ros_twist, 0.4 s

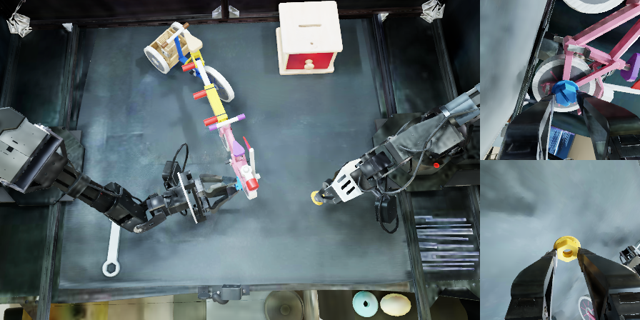R -114 -213 73, -21 48 -85, -52 68 52, 22. L -91 -12 102, 35 -94 -4, 37 10 92, 24. Camera -290 -27 914, 30 0 -95, -3 -100 -1

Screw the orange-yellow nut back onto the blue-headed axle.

right_twist: {linear: {x: 0.045, y: 0.048, z: 0.026}, angular: {x: 0.62, y: 0.32, z: -0.18}}
right_gripper: {position: 0.000}
left_twist: {linear: {x: 0.000, y: 0.000, z: 0.000}, angular: {x: 0.00, y: 0.00, z: 0.00}}
left_gripper: {position: 0.000}
